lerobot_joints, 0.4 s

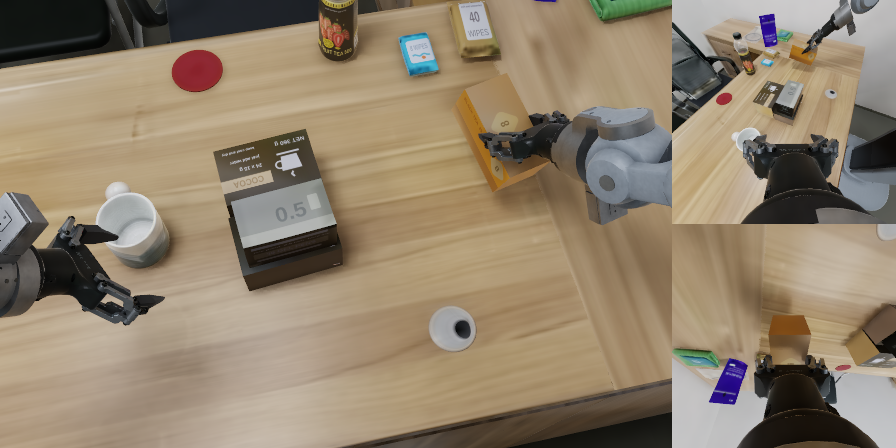R joints -138 -37 64 98 -67 3 -17, 603 -308 135, 66 15 -74, -22 97 0, 69. L joints 101 28 -42 -110 -77 21 29, 448 223 232, 26 -48 -84, -88 -47 -1, 101. Camera 113 49 1013, 40 -8 -91, -20 -98 0
{"right_j1.pos": -138.2, "right_j2.pos": -36.8, "right_j3.pos": 63.6, "right_j4.pos": 98.2, "right_j5.pos": -67.3, "right_j6.pos": 2.8, "right_j7.pos": -16.6, "right_grip.pos": 67, "left_j1.pos": 101.3, "left_j2.pos": 28.3, "left_j3.pos": -41.7, "left_j4.pos": -110.3, "left_j5.pos": -77.0, "left_j6.pos": 20.8, "left_j7.pos": 29.3, "left_grip.pos": 100}

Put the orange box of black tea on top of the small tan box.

{"right_j1.pos": -136.2, "right_j2.pos": -46.0, "right_j3.pos": 63.5, "right_j4.pos": 95.9, "right_j5.pos": -80.2, "right_j6.pos": 5.2, "right_j7.pos": -3.2, "right_grip.pos": 60, "left_j1.pos": 93.6, "left_j2.pos": 22.7, "left_j3.pos": -35.3, "left_j4.pos": -111.8, "left_j5.pos": -74.2, "left_j6.pos": 21.7, "left_j7.pos": 31.0, "left_grip.pos": 100}
